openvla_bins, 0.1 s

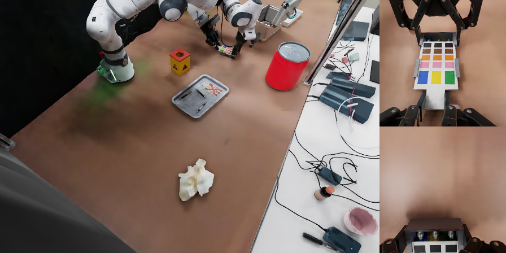R 304 -478 1353, -12 49 86, -52 71 -48, 77. L 192 -542 1381, 57 70 43, -52 71 -47, 28. Camera 868, 0 -56 -83

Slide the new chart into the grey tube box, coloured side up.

128 128 128 128 128 128 108 131 130 127 128 128 128 0
